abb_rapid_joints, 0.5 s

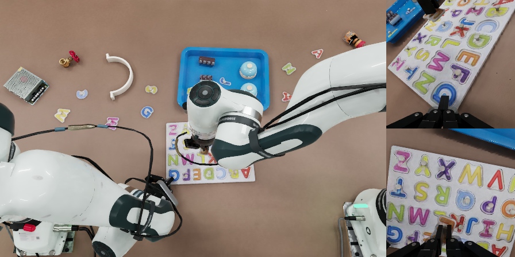R joints 51 22 18 -121 -9 141 61, 189 14 90, -2 -2 -100, 26 -97 1, 8. L joints -105 17 10 -154 107 139 -139, 90 133 22, 62 -36 -70, -74 -57 -36, 0. Camera -110 23 1043, 35 3 -93, 1 -100 -3
T_ROB_R: MoveAbsJ [51.1,22.2,18.5,-121.5,-9.3,141.5,61.2], vmax, fine, tool0;
T_ROB_R: g_MoveTo 8.4;
T_ROB_L: MoveAbsJ [-105.0,17.5,9.7,-154.1,106.8,138.7,-138.9], vmax, fine, tool0;
T_ROB_L: g_MoveTo 0.4;

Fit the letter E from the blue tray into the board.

T_ROB_R: MoveAbsJ [55.3,22.3,20.6,-122.3,-12.7,142.8,59.6], vmax, fine, tool0;
T_ROB_R: g_MoveTo 0.0;
T_ROB_L: MoveAbsJ [-104.9,20.0,9.4,-153.2,107.0,139.2,-139.7], vmax, fine, tool0;
T_ROB_L: g_MoveTo 0.2;
